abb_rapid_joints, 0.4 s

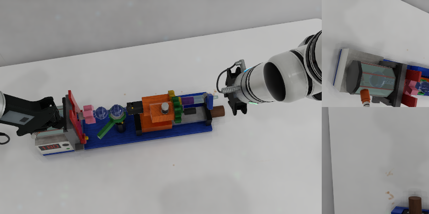R joints 117 92 -48 87 9 -3 101, 445 -137 143, 43 0 -90, -90 0 -43, 0. L joints -47 -66 -50 -64 69 -65 -24, 411 199 184, 13 -49 -86, 23 -83 51, 0. Camera 110 55 785, 45 -7 -89, -15 -99 0
T_ROB_R: MoveAbsJ [117.3,91.9,-48.1,86.9,9.2,-3.2,101.2], vmax, fine, tool0;
T_ROB_R: g_MoveTo 0.0;
T_ROB_L: MoveAbsJ [-47.3,-65.7,-50.2,-64.4,68.7,-65.1,-24.1], vmax, fine, tool0;
T_ROB_L: g_MoveTo 0.0;

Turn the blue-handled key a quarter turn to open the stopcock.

T_ROB_L: MoveAbsJ [-47.5,-65.6,-50.0,-64.4,69.0,-65.2,-24.5], vmax, fine, tool0;
